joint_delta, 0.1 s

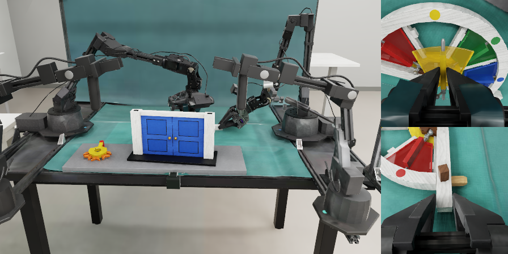R joints -12 2 75 -16 -45 4, 27 -159 14, -2 83 -56, 100 2 0, 19. L joints -10 38 -26 9 87 53, -51 -24 67, 18 11 -98, -43 90 2, 6. Camera -1175 -92 477, 93 4 -36, 5 -100 0

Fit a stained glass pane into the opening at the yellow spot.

R500500500500500500494 L502510493504480520494
